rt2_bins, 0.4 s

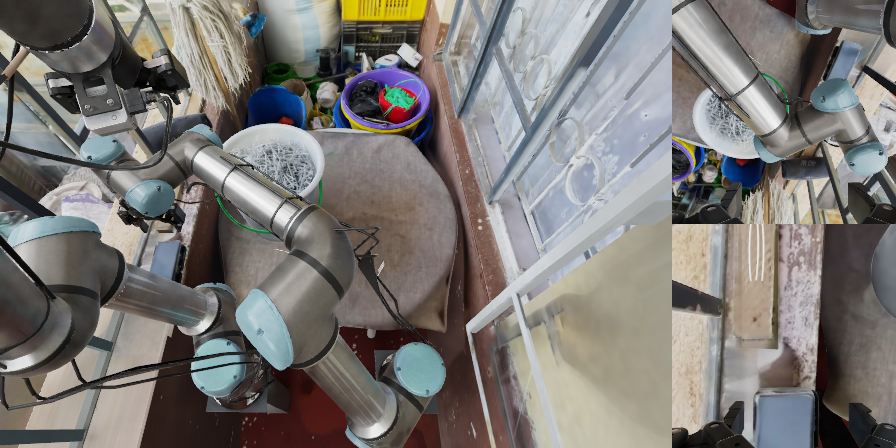R 344 430 243, 0 3 -100, 5 -100 -3, 85. L 275 237 718, 47 16 -87, -34 94 0, 87. Camera -135 -47 1064, 52 1 -86, 1 -100 -1

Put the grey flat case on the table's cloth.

0 115 133 117 128 128 128 0 128 128 128 128 128 128 1
